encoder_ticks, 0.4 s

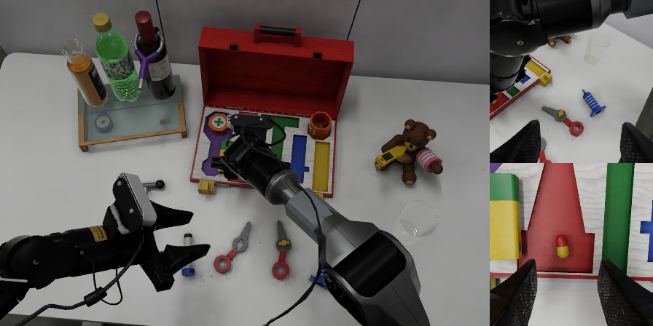R joints 43 131 -105 -17 58 49, 407 6 71, 35 1 -94, 2 -100 0, 42. L joints -34 55 -42 -50 35 49, 197 72 288, 37 -77 -52, -81 -54 22, 54. Camera 4 -22 954, 42 4 -91, 10 -99 0
2536,3540,850,1850,2705,2607,42,1662,2673,1576,1478,2444,2602,54

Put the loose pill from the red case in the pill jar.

2540,3548,837,1855,2716,2610,34,1662,2673,1576,1478,2444,2602,54
